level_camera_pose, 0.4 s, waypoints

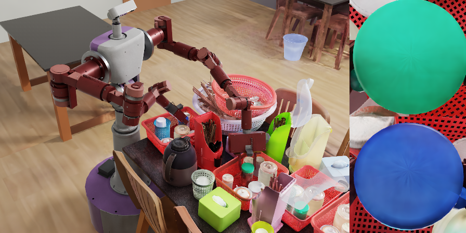R 40 1176 1696, 50 79 36, 59 0 -81, 60. L 331 1181 1319, 4 90 -44, -99 -1 -11, 59. Camera 1281, 0 56 83, 100 0 0
R510794674550579536559500419060 L583795580504590456401499489059

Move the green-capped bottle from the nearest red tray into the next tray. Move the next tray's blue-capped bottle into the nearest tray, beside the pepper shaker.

R510794674550579537560500420073 L583796580504590456401499489073
